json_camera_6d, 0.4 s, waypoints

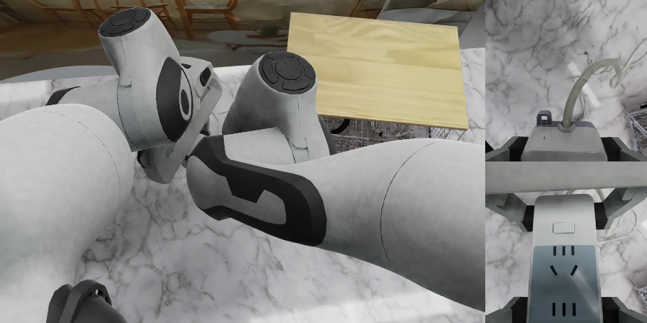R -14 2 809, -24 38 89, 44 -78 45, 48. L -81 -24 826, 24 54 81, 43 -81 41, 48. Camera 960, 0 -45 -89
{"right": {"position": [-0.014, 0.002, 0.809], "rotation": [-0.868, -0.496, -0.017, 0.437, -0.780, 0.449], "gripper": 0.048}, "left": {"position": [-0.081, -0.024, 0.826], "rotation": [-0.874, -0.247, 0.419, 0.425, -0.806, 0.411], "gripper": 0.048}}

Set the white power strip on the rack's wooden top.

{"right": {"position": [-0.014, 0.003, 0.808], "rotation": [-0.869, -0.495, -0.019, 0.435, -0.781, 0.449], "gripper": 0.005}, "left": {"position": [-0.081, -0.026, 0.826], "rotation": [-0.875, -0.246, 0.418, 0.424, -0.807, 0.412], "gripper": 0.076}}
